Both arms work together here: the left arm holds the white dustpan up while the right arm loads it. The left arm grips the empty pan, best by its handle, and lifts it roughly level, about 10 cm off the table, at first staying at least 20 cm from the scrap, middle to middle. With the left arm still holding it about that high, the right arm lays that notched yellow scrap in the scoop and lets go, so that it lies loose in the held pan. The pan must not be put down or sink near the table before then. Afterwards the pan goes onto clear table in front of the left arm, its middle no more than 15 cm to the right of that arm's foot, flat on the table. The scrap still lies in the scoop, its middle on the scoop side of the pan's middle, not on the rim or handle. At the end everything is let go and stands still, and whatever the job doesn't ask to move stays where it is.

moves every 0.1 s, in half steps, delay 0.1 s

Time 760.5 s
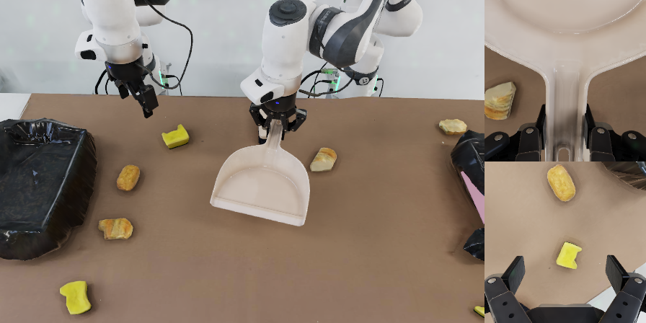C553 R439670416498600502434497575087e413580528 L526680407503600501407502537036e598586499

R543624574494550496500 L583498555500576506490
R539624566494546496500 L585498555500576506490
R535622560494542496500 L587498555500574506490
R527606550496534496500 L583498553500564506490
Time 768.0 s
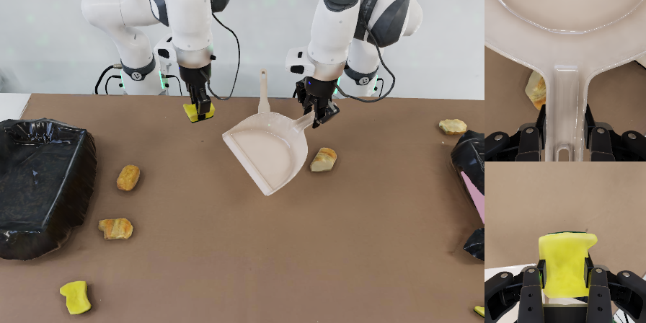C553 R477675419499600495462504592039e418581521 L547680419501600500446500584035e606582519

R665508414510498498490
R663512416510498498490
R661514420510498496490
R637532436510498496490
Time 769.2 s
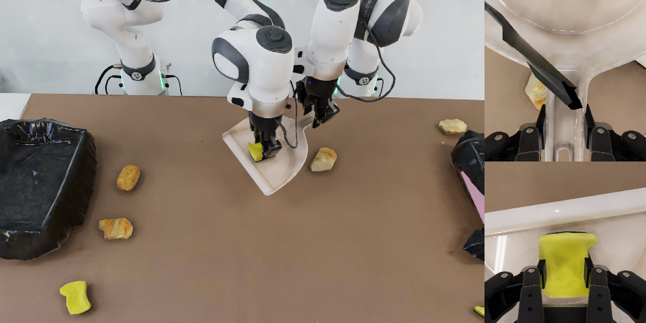C553 R514689400500600500462500593039e428595479 L547680419501600500446501584035e606582519

R512504502
R510502502
R510500504
R510500504
R510500504
R508500504
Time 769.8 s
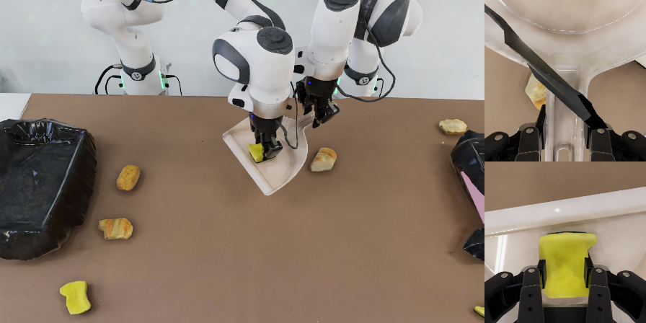C553 R514690400500600500462500592039e428595479 L547680419501600500446501584035e606582519

R506500502
hold
hold
hold
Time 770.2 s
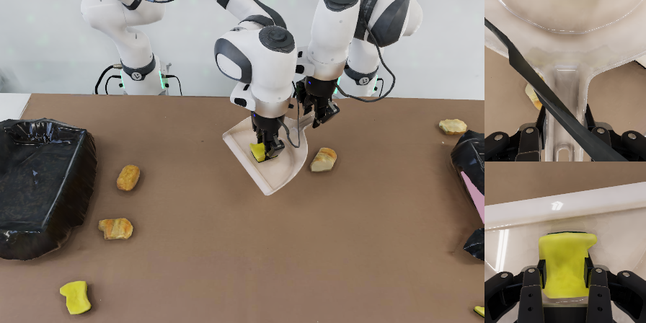C553 R515690400500600499461501592039e429595479 L547680419501600500446501584035e606582519

hold
R500500500500500500526
R500500500502500500526
R500500500502500500526
R500500500502500500519
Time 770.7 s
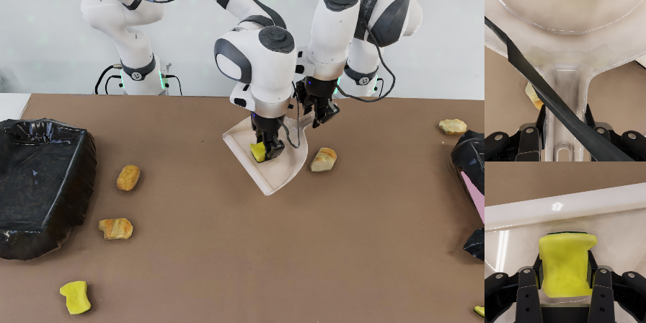C553 R515690400500600499461501592059e429595479 L547680419501600500446501584035e606582519

R500500500502500500506
hold
hold
hold
hold
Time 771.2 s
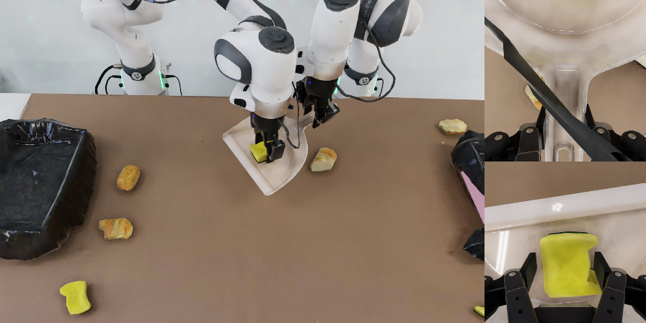C553 R515690399500600500462501592065e429595479 L547680419501600500446501584035e606582519

hold
R500498504
R500498504
R500484504
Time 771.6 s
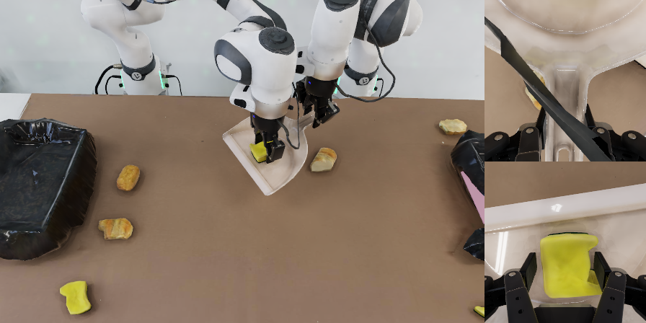C553 R515690400500600500462500592065e429596478 L547680419501600500446501584035e606582519

R500470504
R500432504500498500523
R498398504500498500523
R480382508500500498522
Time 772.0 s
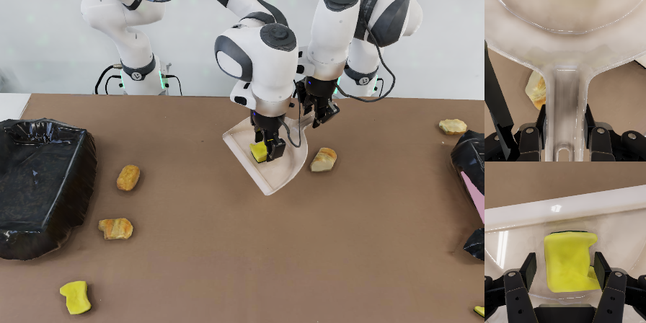C553 R515684398499600500461500592079e429595480 L547680419501600500446501584035e606582519

R462378514500500498509
R424402519
R390428521
R376456521
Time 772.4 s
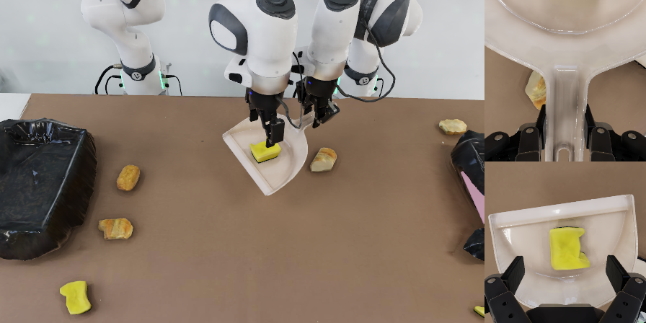C553 R507667398500600500461500592088e426591486 L547680419501600500446500584035e606582519

R370478523
R394492527 L512500494
R422498529 L526500488
R454502527 L564502467
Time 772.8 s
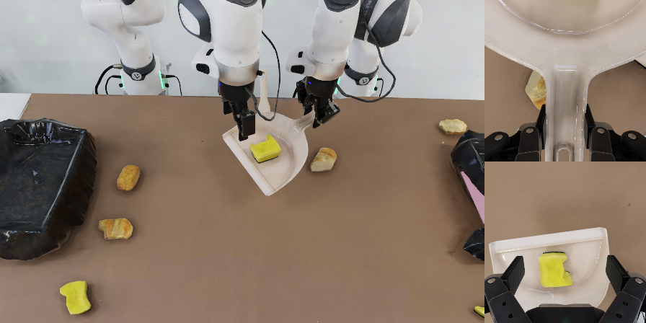C553 R493664399499600501461498592088e422587493 L549680418501600500445501583035e607582519

R474504522 L597502453500500502490
R486504516 L629504437
R490504512 L649504428500500502490
R490504512 L655504424
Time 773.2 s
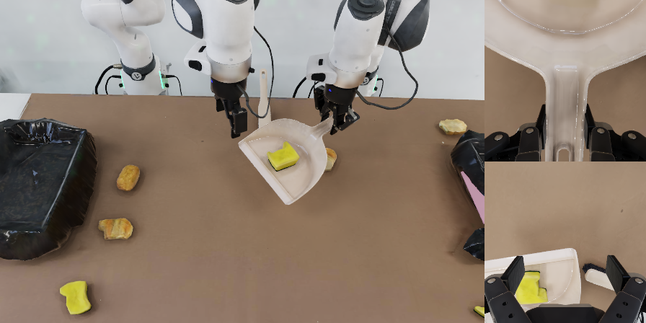C553 R492664400498600501461498592088e421585496 L567681410500600501443500582035e608582518

R490502510 L653504422
R488502512 L649506420498502500490
R488502510 L647508414
R492502508 L635518412
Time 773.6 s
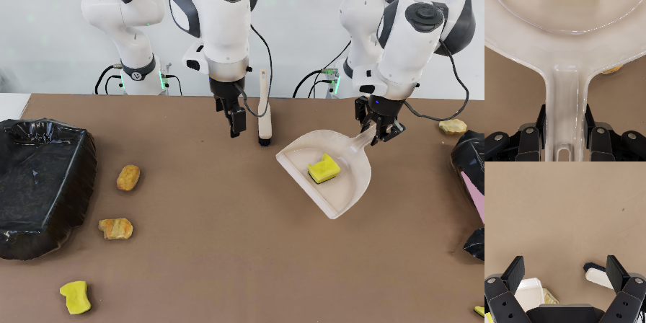C553 R490664401500600500461500592088e421585498 L591681401500600500441500581035e610582515

R496502504 L625528411
L595558421502504500490
R504502498 L569586431
R504502496 L537606448
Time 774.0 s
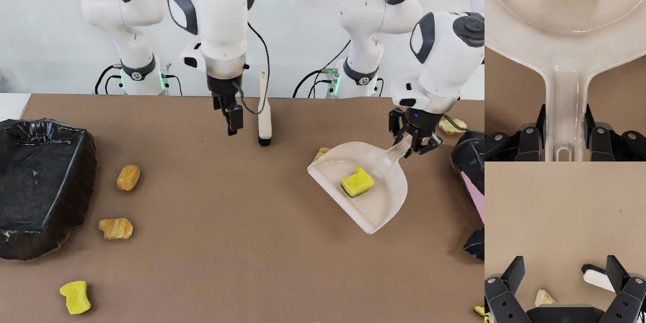C553 R490665402500600499461500592088e420584499 L605686394500600500441500581035e611583509

R504502496 L518614460
R504502496 L508602472
R504502496 L506586480
R504502496 L506564484
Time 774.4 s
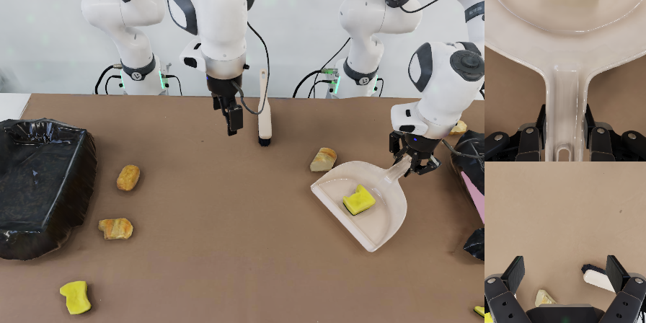C553 R490665402500600499461500592088e420584499 L606701391501600501441499581035e611584500

R504502496 L506548486
R504502496 L506536488
R504500496 L506530488
R504500496 L506524488
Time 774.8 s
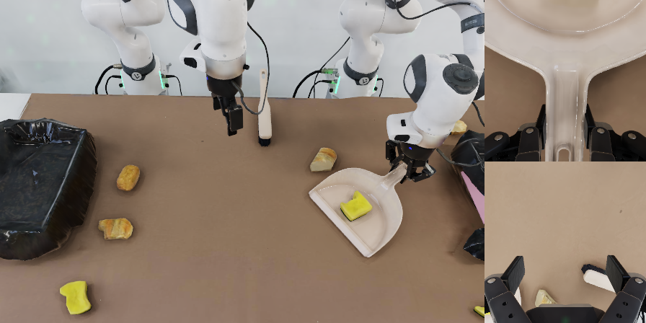C553 R490665402500600500461500592088e420584499 L606705391501600501441500581035e610585497

R504500498 L504518486
R504498498 L504516486
R504498498 L506514486
R504498498 L506514486498504502530
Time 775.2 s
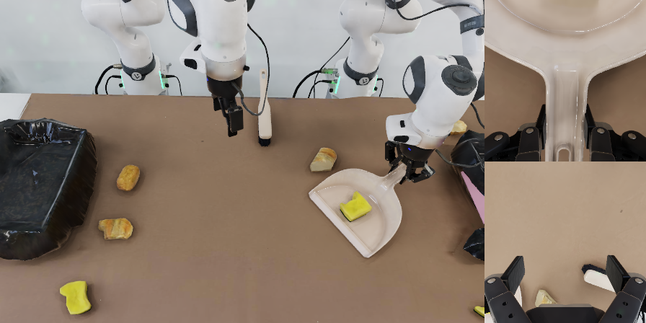C553 R490665401500600500461500592088e420584499 L606706391501600501441500581035e610585497

R502498500 L504514486498504502530
L504514488500502502530
L502512492500502502522
L500506494500500502509
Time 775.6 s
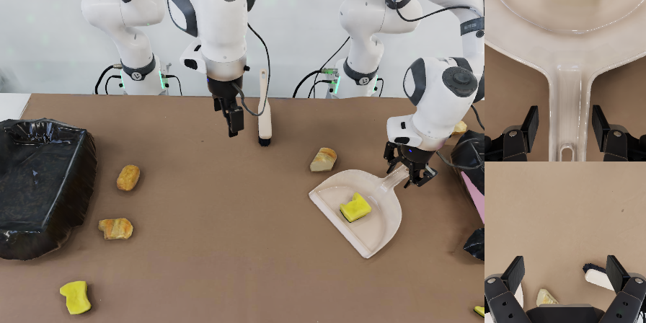C553 R490665401500600500461500592088e420584498 L608707390501600500442500582066e610585496

L496502494
L494498496
L494496496
L496496498
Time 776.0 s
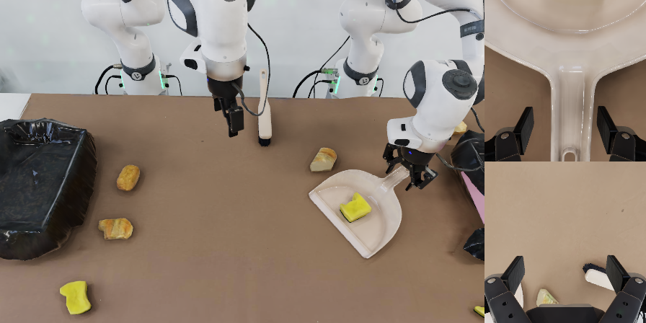C553 R490665401500600500461500592088e420584498 L607708389500600500442500582065e610586495

hold
hold
hold
L500484502502500500522
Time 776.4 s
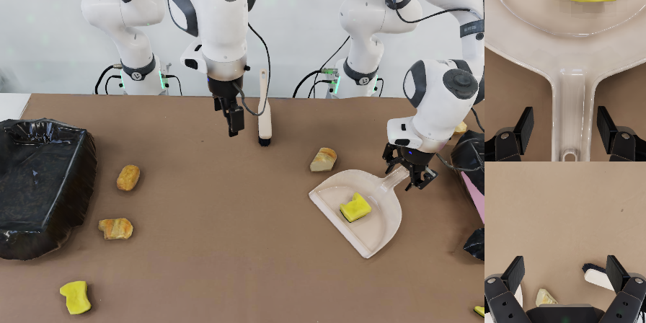C553 R490665401500600500461500592088e420584498 L607708389500600500442500582065e610586495

L500468502502500500522
L502426504502500500521
L506390508502500500508
L512370516
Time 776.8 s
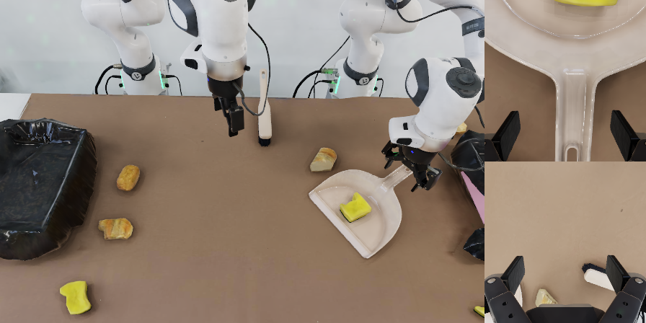C553 R490665401500600500461500592088e420584498 L607702388500600501442499582087e611585497

L520364526
L520392530
L520422530
L514458524
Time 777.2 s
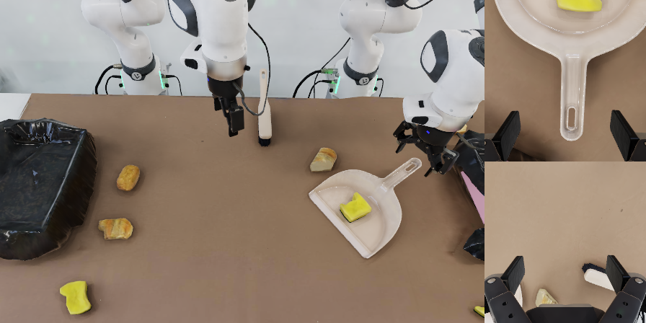C553 R490665401500600500461500592088e420584498 L609685389499600500442499582087e611583503

L510482520
L506494516
L506496514
L506496514
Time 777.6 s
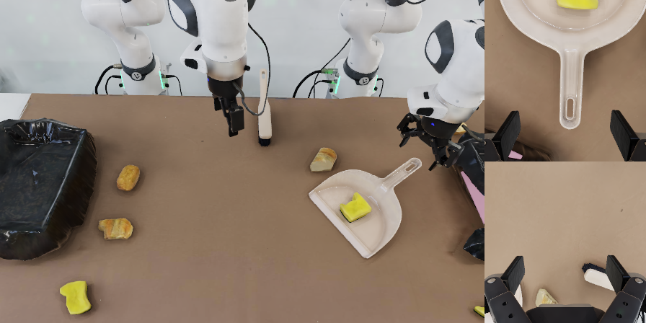C553 R490665401500600500461500592088e420584498 L609683390499600500442499582087e611583505

L506496514
L506496514
L506496512
L504496510
L502496508
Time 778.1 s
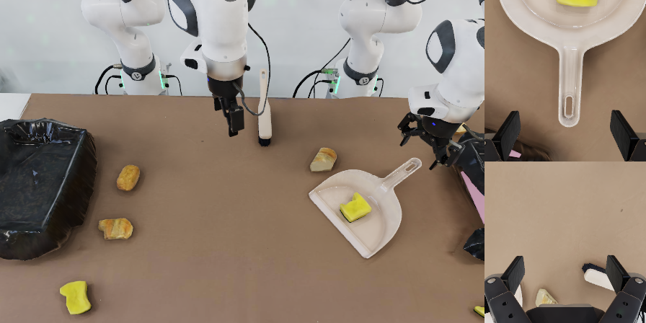C553 R490665401500600500461500592088e420584498 L610683390499600501442499581087e611583506

L500498508
L498500506
hold
hold
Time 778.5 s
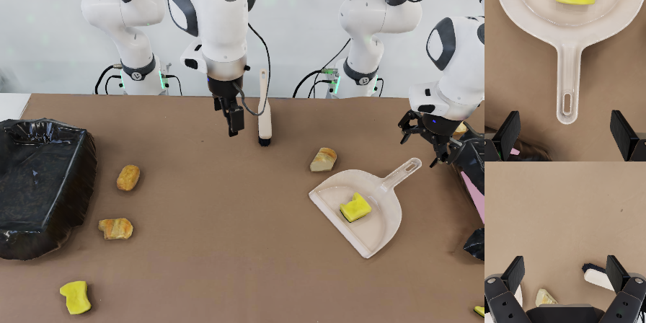C553 R490665401500600500461500592088e420584498 L610682392499600501442499582087e612583507

hold
L502502496
L502502496
L502502496
